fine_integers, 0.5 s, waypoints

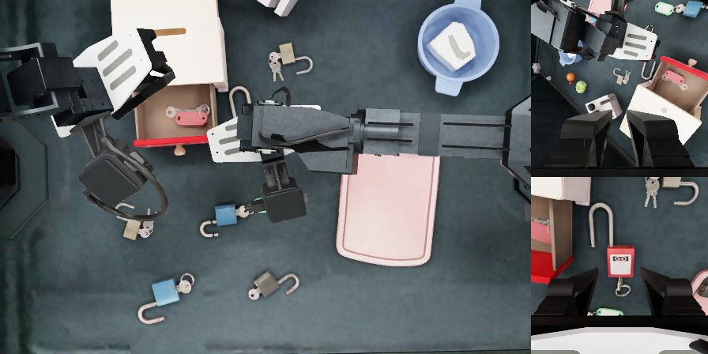R 44 19 50, 2 2 -100, 21 -98 -2, 54. L 93 130 255, 14 -54 -83, -37 74 -55, 16. Camera -2 16 869, -2 0 -100, -1 -100 0
4426,1950,5007,-31053,-3330,-325,5413,9302,12984,25510,-6383,29090,-9175,1567

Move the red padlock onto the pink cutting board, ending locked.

4541,1937,1740,-31203,-3232,17,5520,9302,12986,25521,-6354,29094,-9194,1600
